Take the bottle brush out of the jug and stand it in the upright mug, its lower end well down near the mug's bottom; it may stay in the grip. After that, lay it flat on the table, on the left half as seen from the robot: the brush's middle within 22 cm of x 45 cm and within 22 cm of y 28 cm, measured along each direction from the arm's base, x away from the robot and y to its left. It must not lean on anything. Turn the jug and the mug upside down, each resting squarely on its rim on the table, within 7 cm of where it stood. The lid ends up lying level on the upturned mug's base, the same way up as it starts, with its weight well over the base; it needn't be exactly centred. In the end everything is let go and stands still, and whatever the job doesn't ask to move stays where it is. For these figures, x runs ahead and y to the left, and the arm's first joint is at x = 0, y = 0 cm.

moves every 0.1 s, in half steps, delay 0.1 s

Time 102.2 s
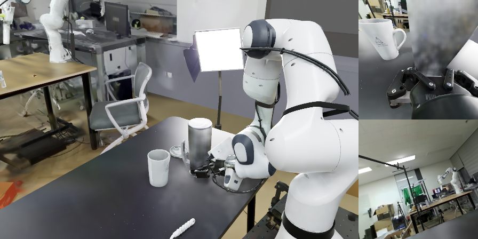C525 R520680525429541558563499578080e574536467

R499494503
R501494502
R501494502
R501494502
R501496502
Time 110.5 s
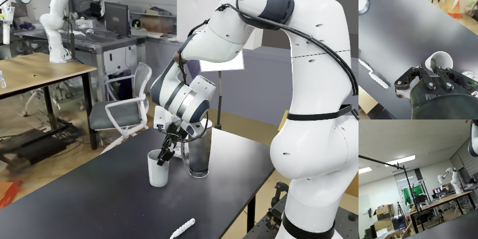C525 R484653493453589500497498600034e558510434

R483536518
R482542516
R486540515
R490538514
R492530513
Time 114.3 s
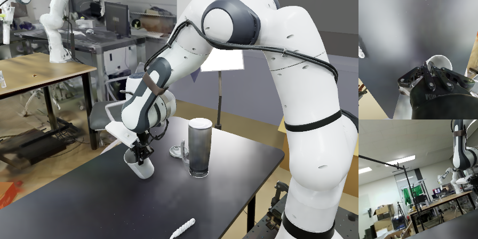C525 R465656494496599512424489564011e537518427

R482480508549430438490
R492476502551434437490
R498472501553436437490
R503468501552440433490
R505466503553442428490
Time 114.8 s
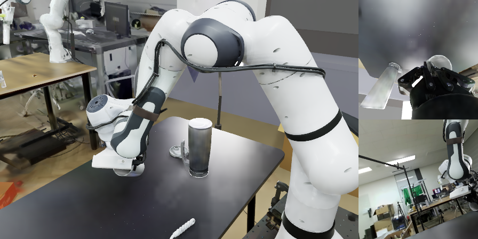C525 R460659489519588543402513518011e524525415

R504464505551446423490
R502464506552448418490
R500468506547454418490
R499470509546460420490
R499480517539470433490
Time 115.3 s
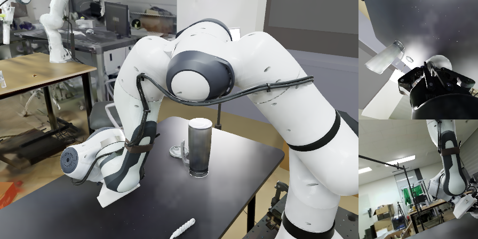C525 R462662482535561571418557491011e514535402

R499488523533478445490
R498490532526488464490
R495490535520494479490
R495490535513496489490
R496488533510498493490
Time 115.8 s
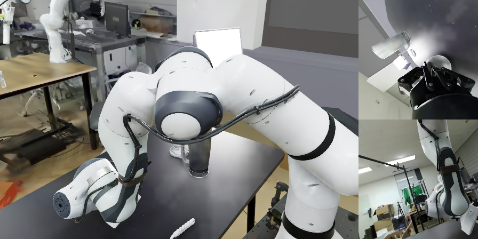C525 R463667480539541582437578491011e507547395

R497484528509498495490
R498488526508498498490
R497492524508500498490
R499496523508500498490
R499496523508500498490
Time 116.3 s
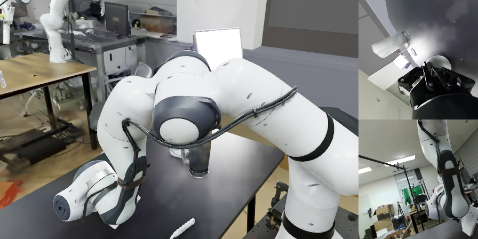C525 R463668481540539583439579492011e506549395

R499496523506500498490
R499496523
R500496521
R500496521
R500496521
R500496521
R500496521
R500496521504498501523
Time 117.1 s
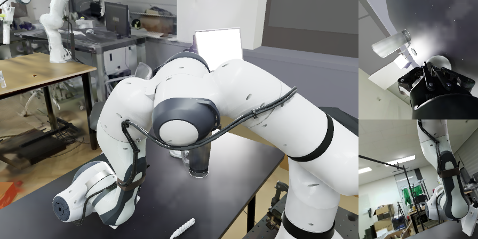C525 R463668482540538583440579493011e506550395

R500496521504498501523
R500496521504498501522
R498488521506500500512
R494482521
R492480515
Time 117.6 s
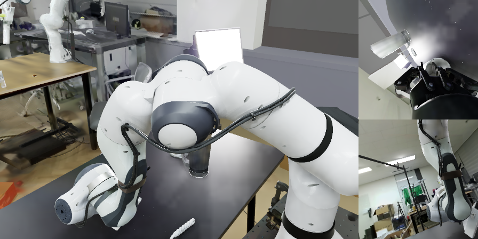C525 R464670482540538583441580493034e506552395

R496482508
R500488500
R503492497
R504492494
R504494494
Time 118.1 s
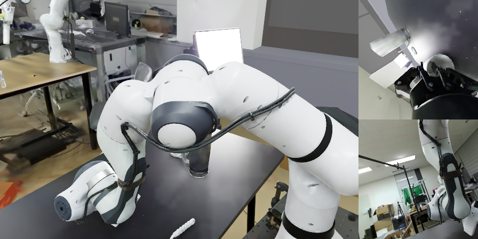C525 R462668485539537584440580493034e506552395

R506494494
R499490484
R493486473
R479472461495500504500
R468460452490502507500
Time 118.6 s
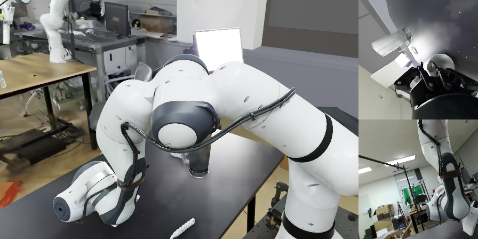C525 R461667484539536585440580494034e506550395

R455438479476506518540
R448424508464508526540
R441408557449512537540
R434400595437512545540
R436402615428514550531
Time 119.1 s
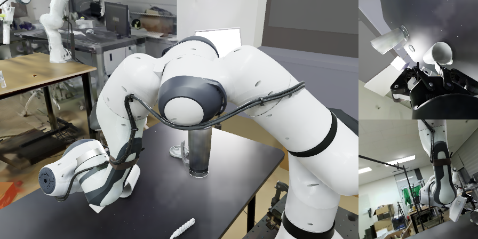C525 R451654484536552578428569487062e511540399

R435406618427514553521
R443432596427516553512
R445456577428516550500
R460492551430516550500
R468516538431518547500
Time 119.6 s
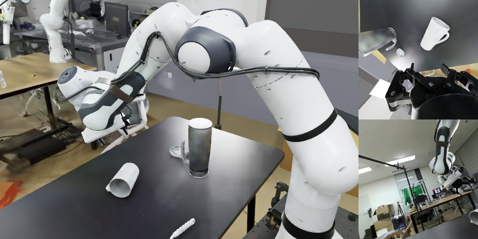C525 R444636505522588541408533478088e523528422

R490546522431520545500
R506562513432522545500
R529588499431526541500
R547606489431528539500
R557612480433526534500
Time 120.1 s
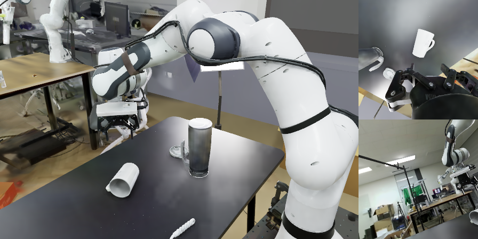C525 R446641508502600501401502486088e531529437

R560608477438522528500
R548588480452516522500
R535568485466512517500
R513540487481506512500
R499522490490502507500
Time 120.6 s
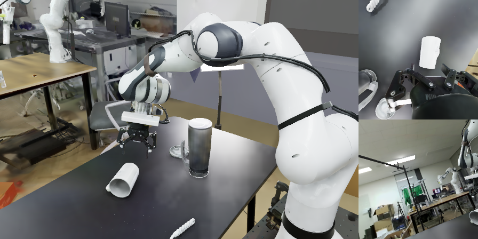C525 R460660505484592465401485505088e539536452

R491508492494500506500
R492504496496500506500
R496506501496502506500
R499506504497502505500
R502508506
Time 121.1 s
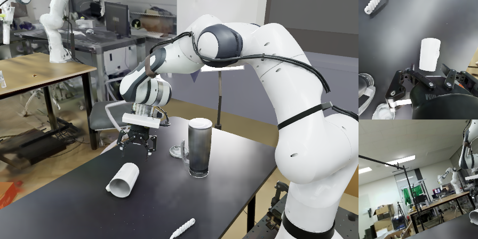C525 R459661503482591463402483506088e539537453

R504508505
R504508505
R501506504
R499504503
hold
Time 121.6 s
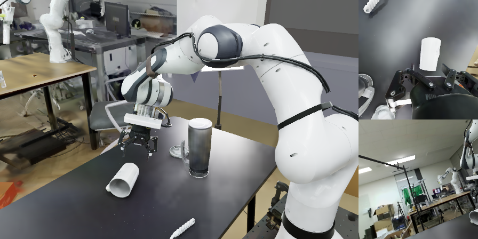C525 R459662504481590462402482506088e539537453

R497500503
R497500503
R497500503
R497500503
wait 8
R497504497
R492510496499504496500
R484526488499508492500
R474540483498512488500
R468550479500516485500
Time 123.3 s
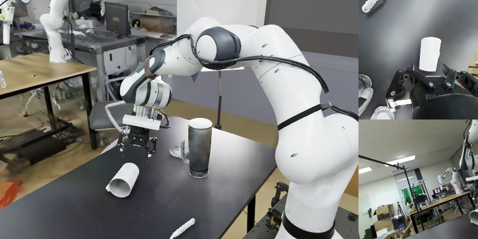C525 R458663503481591462402482506088e538538453

R466552479499516484500
R473544488500514487500
R479538494501512489500
R487532498501510491500
R492528501502508493500
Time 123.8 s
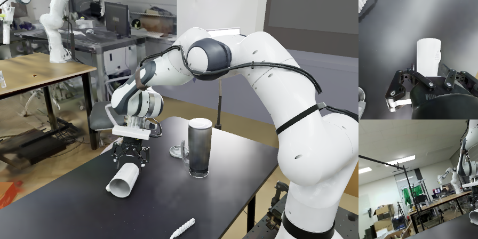C525 R453672498486591462401490513088e532545452

R494524500503508495500
R494518502503506495500
R496516501503506495500
R496516501503504495500
R497518499503504497500
